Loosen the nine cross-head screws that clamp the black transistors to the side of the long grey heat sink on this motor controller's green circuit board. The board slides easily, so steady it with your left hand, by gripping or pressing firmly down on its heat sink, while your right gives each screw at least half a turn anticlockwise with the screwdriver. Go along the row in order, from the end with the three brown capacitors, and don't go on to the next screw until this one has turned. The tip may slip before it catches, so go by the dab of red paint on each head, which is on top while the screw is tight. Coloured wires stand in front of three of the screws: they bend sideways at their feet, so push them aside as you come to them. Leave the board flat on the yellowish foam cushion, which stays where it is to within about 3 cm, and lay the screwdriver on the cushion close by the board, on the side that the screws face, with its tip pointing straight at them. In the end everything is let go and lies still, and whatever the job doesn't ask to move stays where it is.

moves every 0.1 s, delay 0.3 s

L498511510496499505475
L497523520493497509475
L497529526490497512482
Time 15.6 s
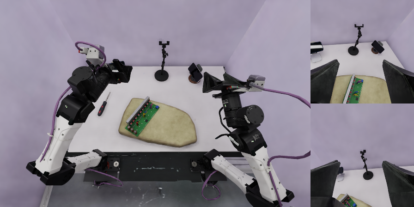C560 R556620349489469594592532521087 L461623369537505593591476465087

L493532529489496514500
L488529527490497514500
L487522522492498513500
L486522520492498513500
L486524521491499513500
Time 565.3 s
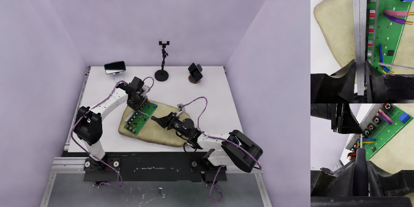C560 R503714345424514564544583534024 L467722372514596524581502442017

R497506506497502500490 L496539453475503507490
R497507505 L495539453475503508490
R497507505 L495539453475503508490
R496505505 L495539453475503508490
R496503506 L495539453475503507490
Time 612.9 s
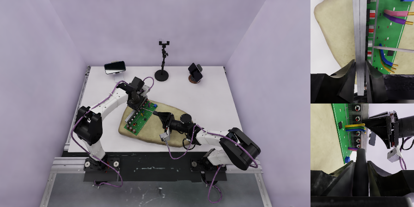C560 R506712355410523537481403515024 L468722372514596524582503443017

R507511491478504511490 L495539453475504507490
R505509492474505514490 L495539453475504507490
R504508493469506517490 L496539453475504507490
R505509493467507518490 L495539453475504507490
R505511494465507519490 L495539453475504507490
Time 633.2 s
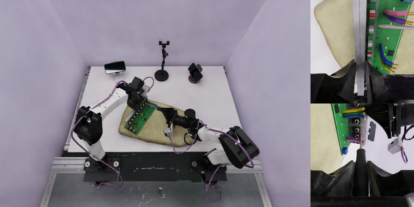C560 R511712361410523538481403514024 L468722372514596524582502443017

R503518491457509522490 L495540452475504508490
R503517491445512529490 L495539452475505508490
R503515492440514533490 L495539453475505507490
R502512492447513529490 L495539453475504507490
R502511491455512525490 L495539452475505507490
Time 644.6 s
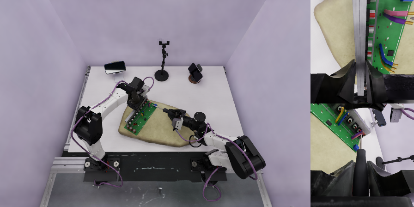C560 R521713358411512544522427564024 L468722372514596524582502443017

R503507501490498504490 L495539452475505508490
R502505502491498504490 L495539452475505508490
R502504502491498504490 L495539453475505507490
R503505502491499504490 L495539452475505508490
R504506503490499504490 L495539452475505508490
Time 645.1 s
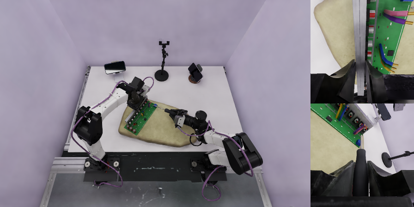C560 R523715360411513545526433570024 L468722372514596524582502443017

R503507503490499504490 L495539453475505507490
R503507503490499504490 L495539452475505508490
R503507502490498504490 L495539452475505508490
R504506502490498504490 L495539453475505507490
R503506502491498504490 L495539452475505508490
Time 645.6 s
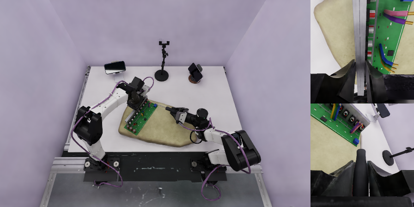C560 R525714364412512546530439573024 L468722372514596524582502443017

R502506500481501511490 L495539452475505508490
R500507497470504517490 L495539453475505508490
R500506496461507523490 L495539452475505508490
R500505497457510526490 L495539452475505508490
R498505500466508520490 L495539452475505508490
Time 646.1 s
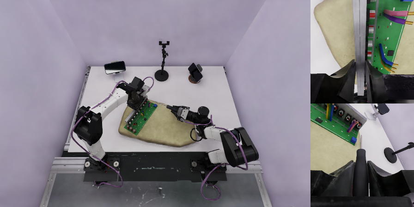C560 R526715366413511547537451579024 L468722372514596524582502443017

R497507502475506514490 L495540452475505508490
R495507503484504508490 L495540452475505508490
R493506504489503505490 L495540452475505508490
R492506504491502504490 L495539452475505508490
R490507503492501503490 L495539452475505508490
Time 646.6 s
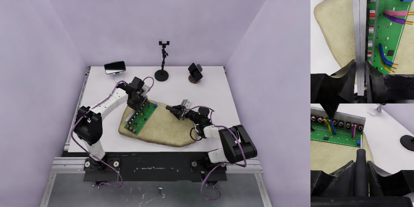C560 R525715366415508552551488585024 L468722372514596524582502443017

R491508503493501502490 L495539452475505508490
R491507503493501502490 L495539452475505508490
R491506503494501502490 L495539452475505508490
R491506503494501502490 L495539452475505508490
R491507502494500502490 L495539452475505508490
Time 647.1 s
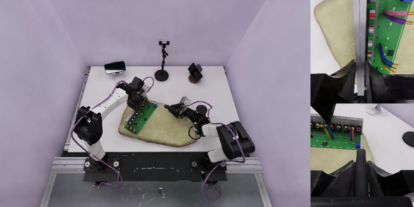C560 R523715368416508553553495585024 L468722372514596524582502443017

R490507502494500502490 L495539452475505508490
R490507503494500502490 L495540452475505508490
R491507499494501502490 L495540452475505508490
R493507494494501502490 L495539452475505508490
R494506491494501502490 L495539453475505508490
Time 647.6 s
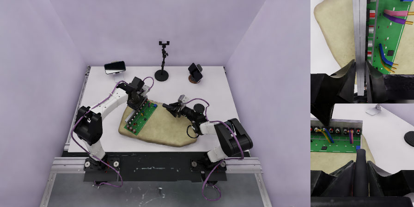C560 R519716370416508554554498584024 L468722372514596524582502443017

R494507489494501502490 L495539452475505508490
R495507487494501502490 L495540452475505508490
R495507485494500502490 L495539452475505508490
R496507484494500502490 L495539452475505508490
R497507484494501502490 L495539452475505508490
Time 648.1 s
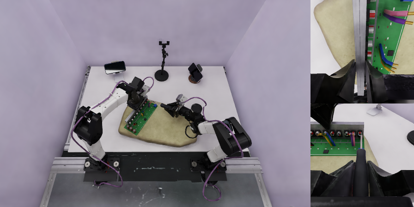C560 R516716369417508555555502584024 L468722372514596524582502443017

R497507484495501502490 L494540452475505508490
R497507483495501502490 L495540452475505508490
R498507484495501501490 L495539452475505508490
R498506484495501502490 L495539453475505507490
R498505483494500502490 L495539453475505508490
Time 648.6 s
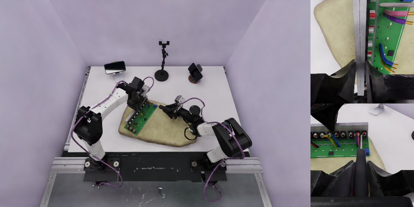C560 R514716366417508555555506583024 L468722372514596524582502443017

R497508482494500502490 L495539452475505508490
R497508482494500501490 L495539453475505508490
R496509482494500501490 L494539452475505508490
R496509482493500501490 L495540452475505508490
R496510482493499501490 L495539452475505508490
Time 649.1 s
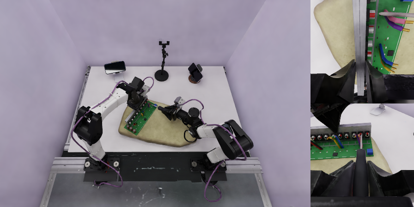C560 R513715364418508557557509582024 L468722372514596524582502443017

R497510481493499501490 L495539452475505508490
R497511480492499501490 L495539452475505508490
R496511479492499501490 L495540452475505508490
R496512480492499501490 L495540452475505508490
R496513480492498501490 L495539452475505508490
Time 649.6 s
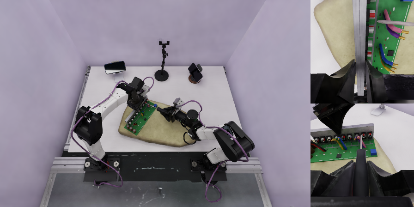C560 R511715361419507558559511580024 L468722372514596524582502443017

R497514481492498500490 L495539453475505508490
R500513485492499500490 L495539453475505508490
R503512489492499501490 L495540452475505508490
R506513493491499501490 L494539452475505508490
R507513496491499501490 L494539452475505508490
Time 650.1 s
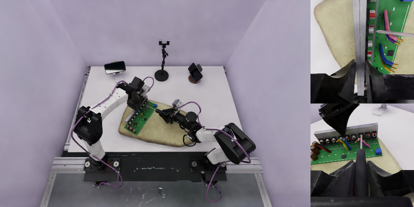C560 R509714358419507559559515579024 L468722372514596524582502443017

R508513498491499500490 L495539452475505508490
R509513499491499500490 L495539452475505508490
R508512500491498500490 L495539452475505508490
R505511498493498501490 L495539452475505508490
R504509499493498501490 L495539452475505508490
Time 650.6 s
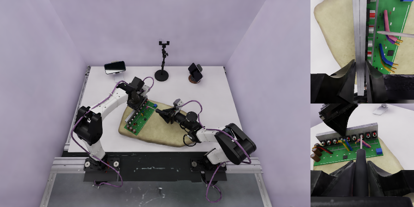C560 R510715359420507559559520578024 L468722372514596524582502443017

R503508500493498501490 L495539452475505508490
R505507503493498501490 L495540452475505508490
R505508505493498501490 L495540452475505508490
R505509504492498501490 L495539452475505508490
R504511503491498501490 L495539453475505508490
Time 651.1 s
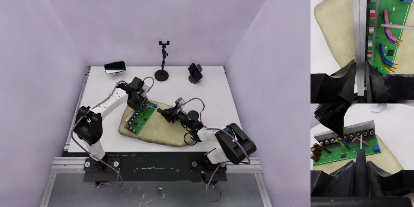C560 R512715361420508560560524577024 L468722372514596524582502443017

R504510502491498502490 L495539453475505508490
R503510501492498501490 L495540452475505508490
R502511499479502509490 L495539452475505508490
R501511497467506518490 L494539452475504508490
R501511497455510525490 L495539452475505508490
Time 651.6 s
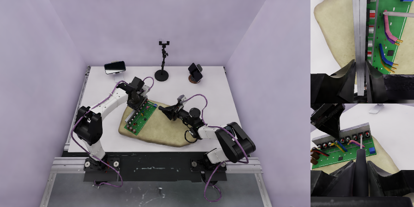C560 R514714364421508560560528575024 L468722372514596524582502443017

R502512499449513529490 L495540452475505508490
R502513502453513526490 L495539452475505508490
R500512505460512522490 L495539452475505508490
R499511506472509514490 L495539452475505508490
R497512505481506508490 L495539452475505508490
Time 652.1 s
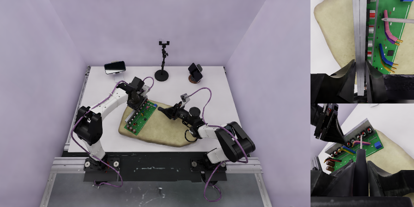C560 R513715362424513563553568550024 L468722372514596524582502443017

R497512503488503504490 L495540452475505508490
R497512503491502502490 L495539452475505508490
R495512502493501500490 L495539452475505508490
R494510501495500500490 L495539453475505508490
R493509501496499500490 L495539452475505508490
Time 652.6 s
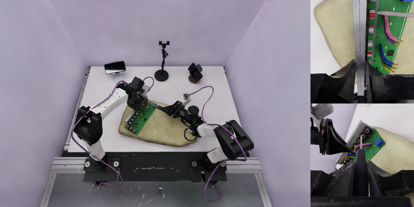C560 R512715365427516566547583531024 L468722372514596524582502443017

R493511500496499500490 L495540452475505508490
R493510500497499500490 L494539452475505508490
R493507500 L495540452475505508490
R492507500 L495539452475505508490
R500500500500500500490 L495539452475505508490
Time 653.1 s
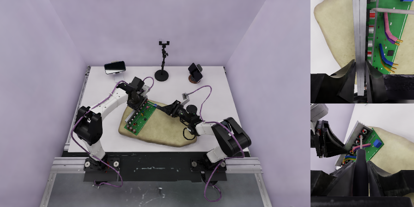C560 R511717366428518567547584528024 L468722372514596524582502443017

L495539452475505508490
R501500499 L495539452475505507490
L495539452475505507490
R503500498500499500490 L495539453475505507490
R506500498500498501490 L495538453475505507490
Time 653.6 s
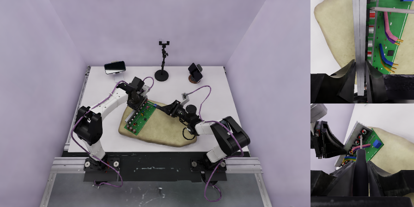C560 R510717366428518567547584528024 L468722372514596524582502443017

R506500498 L495538453475505507490
R507499495501497500490 L495539453475505507490
R508499492502497499490 L495539452475505507490
R508498490503496498490 L495539452475505507490
R508499487506495495490 L495538453475505507490
R509504485508494492490 L495539453475505507490
R508510484507494491490 L495538453475505507490
R506514483507494490490 L495539453475505507490
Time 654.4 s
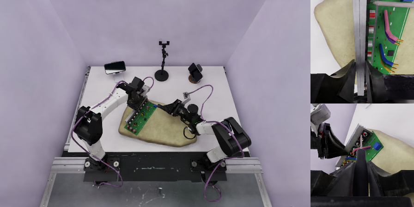C560 R512714367427514567546582533024 L468722372514596524582502443017

R503515482507494490490 L495538453475505507490
R501514481509494489490 L495539453475505507490
R500512482509494490490 L495539453475505507490
R500510484518492485490 L495539453475505507490
R499508486526489481490 L495538453475505507490
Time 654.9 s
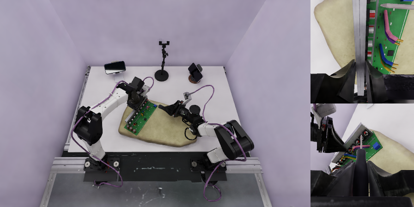C560 R514715365426514566552574543024 L468722372514596524582502443017

R499507487534487477490 L495538453475505507490
R499505487538485474490 L495539453475505507490
R496505485535485476490 L495539452475505507490
R494506483531486478490 L495539453475505507490
R496506484509493493490 L495538453475505507490
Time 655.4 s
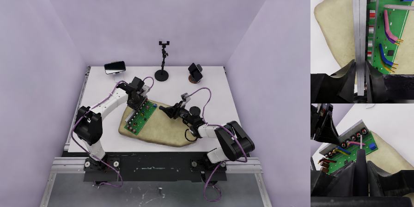C560 R515715365423511563560546565024 L468722372514596524582502443017

R498506486489500506490 L495538453475505507490
R501507489472506517490 L495539453475505507490
R502508490462509523490 L495539452475505507490
R503509491456511526490 L495539452475505507490
R504510492453512528490 L495538453475505507490
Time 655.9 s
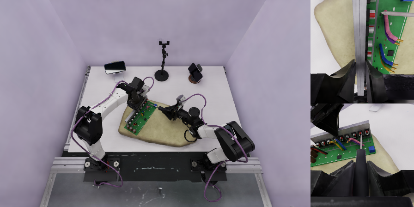C560 R513715363420510560559532574024 L468722372514596524582502443017

R504512495456512524490 L495539453475505507490
R503513498461511521490 L495538453475505507490
R502513499472507513490 L495539453475505507490
R500511501482505508490 L495538453475505507490
R499510502489503504490 L495539453475505507490
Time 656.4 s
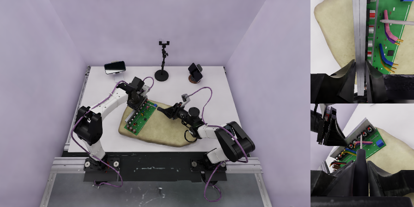C560 R512715362425514564550576542024 L468722372514596524582502443017

R498510502492501502490 L495539453475505507490
R498510503494501500490 L495539453475505507490
R497509502495500500490 L495539453475505507490
R497508502496500500490 L495538453475505507490
R496510500496500500490 L495539453475505507490
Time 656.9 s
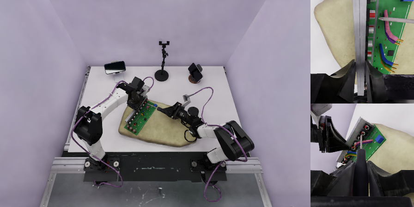C560 R512716363427517566546584530024 L468722372514596524582502443017

R496510500496500499490 L495539453475505507490
R495508500497500500490 L495539453475505507490
R494506500 L495538453475505507490
R494507500 L496538453475505507490
R494506500 L495539453475505507490
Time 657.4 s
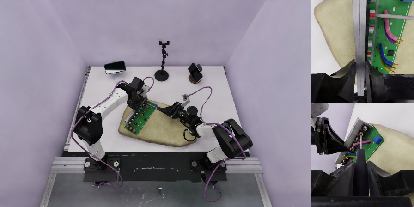C560 R511717364427518566546584529024 L468722372514596524582502443017

R493505501 L495539452475505507490
R493506500 L495539452475505508490
R493506501 L495538453475505507490
R492506501 L495538453475505507490
R500500500500500500490 L495539452475505507490
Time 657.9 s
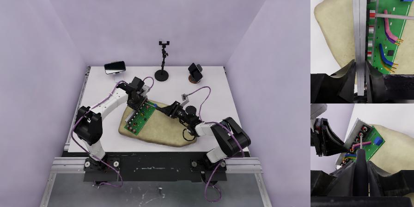C560 R510717365427518566546584528024 L468722372514596524582502443017

L495539452475505507490
L496539452475505507490
L496539453475505507490
R499502499503498498490 L496538453475505507490
R498504499507497497490 L496538453475505507490
R497504499518494490490 L495539452475505507490
R497503500527491484490 L495540452475505508490
R498503498535489479490 L495539452475505508490
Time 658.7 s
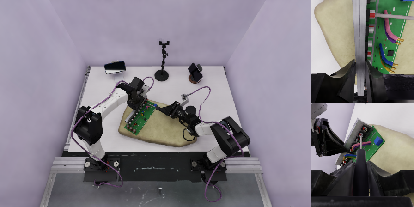C560 R510718365427518566547583529024 L467722372514596524582502443017

R499503497539488476490 L496538453475505507490
R500503497541487475490 L496539452475505507490
R500503496542487474490 L495539452475505507490
R500504496543487474490 L495539452475505507490
R500504496543487473490 L496538453475505507490
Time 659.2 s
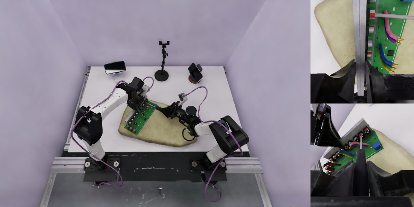C560 R510718366422512562557556560024 L467722372514596524582502444017

R499504497544488473490 L496538453475505507490
R499505497544488473490 L496538452475505507490
R499505498544488473490 L495539452475505508490
R499505498545488473490 L495539452475505508490
R499505499545488473490 L496539452475505507490
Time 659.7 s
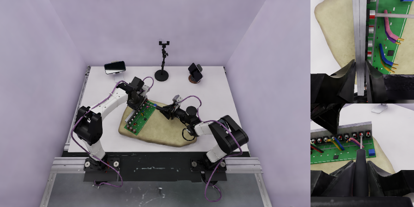C560 R510717366416508554554505584024 L467722372514596524582502444017

R499505499545488473490 L495539452475505507490
R499505499545488473490 L495539452475505508490
R500505499545489473490 L496538452475506507490
R501505499544489473490 L496538452475506507490
R502504499544489473490 L496539452475506507490
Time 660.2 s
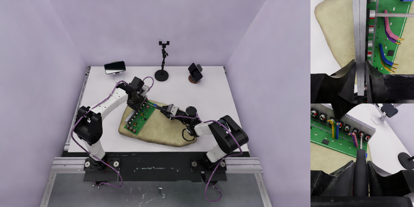C560 R510717367411510544534450580024 L467722372514596524583502444017

R502504500544489473490 L496539452475506507490
R502504500544489473490 L496539452475506507490
R500504502544489473490 L496538452475506507490
R499503502543489473490 L496538452475506507490
R498503503543488473490 L496538452475506507490
